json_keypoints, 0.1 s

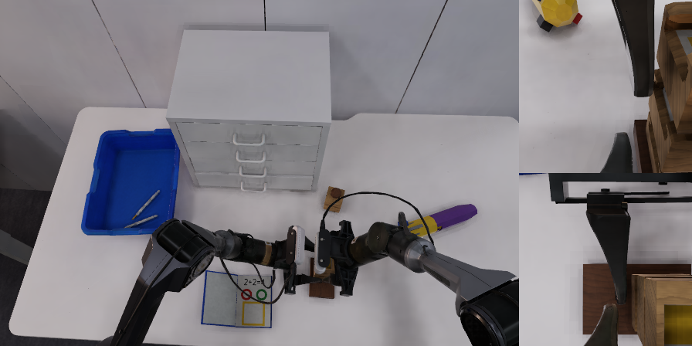R 236 -117 98, 2 40 -92, 100 -7 -1, 70. L 246 -97 48, -7 -91 -41, -100 8 0, 69. Camera 1 7 1014, 46 4 -89, 2 -100 -4
{"right": {"points": [233.9, -164.8, 207.6, 191.0, -113.7, 98.1, 281.0, -120.4, 96.9]}, "left": {"points": [254.4, 11.9, 97.9, 201.5, -93.6, 48.4, 290.2, -100.5, 48.4]}}

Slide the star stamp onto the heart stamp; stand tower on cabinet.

{"right": {"points": [234.6, -167.7, 214.7, 192.6, -115.9, 105.0, 283.6, -123.3, 104.6]}, "left": {"points": [254.5, 11.5, 98.8, 199.9, -93.8, 50.3, 289.5, -101.9, 50.5]}}
